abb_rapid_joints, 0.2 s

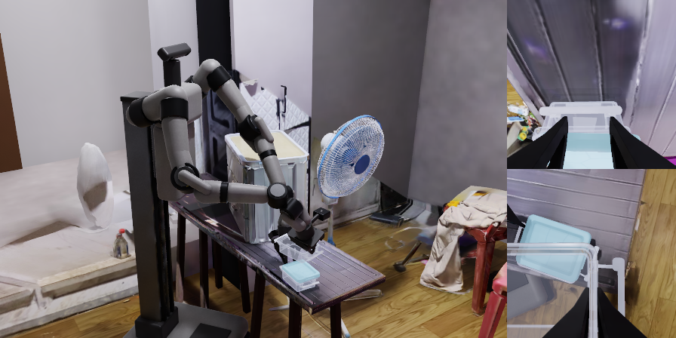R joints -21 24 -20 -84 -22 35 -70, 546 -145 177, 12 45 -88, 92 -39 -7, 6. L joints -42 -7 -88 -33 -113 -30 -2, 441 -21 46, 22 -19 -96, 67 74 1, 35. Camera 890 -1583 993, -33 88 -34, 94 35 0
T_ROB_R: MoveAbsJ [-21.0,23.8,-19.7,-84.0,-22.2,34.9,-70.2], vmax, fine, tool0;
T_ROB_R: g_MoveTo 6.1;
T_ROB_L: MoveAbsJ [-42.4,-7.2,-88.1,-33.5,-113.0,-29.9,-2.3], vmax, fine, tool0;
T_ROB_L: g_MoveTo 35.1;

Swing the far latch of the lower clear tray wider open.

T_ROB_R: g_MoveTo 0.0;
T_ROB_L: MoveAbsJ [-41.8,-6.7,-88.2,-34.1,-112.9,-29.5,-2.3], vmax, fine, tool0;
T_ROB_L: g_MoveTo 50.1;
